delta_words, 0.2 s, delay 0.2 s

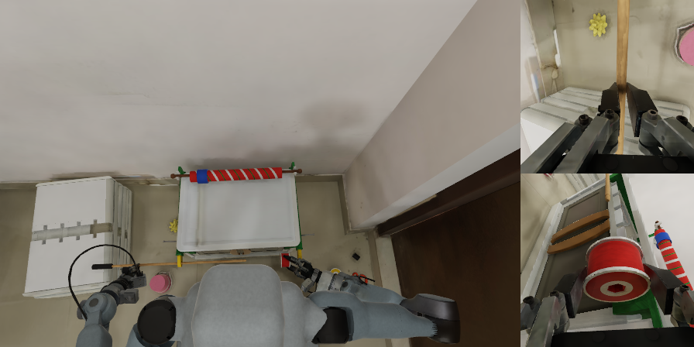R 126 1296 121, -88 19 44, -1 -92 39, 61. L -489 1285 98, 2 85 52, 2 52 -86, 10. Camera 1568, 1 93 37, 100 -2 0

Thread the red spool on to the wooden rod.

R right 0 tipaway 0 close 40 L right 59 down 6 away 4 tipaway 7 cw 1 tipright 1 close 10
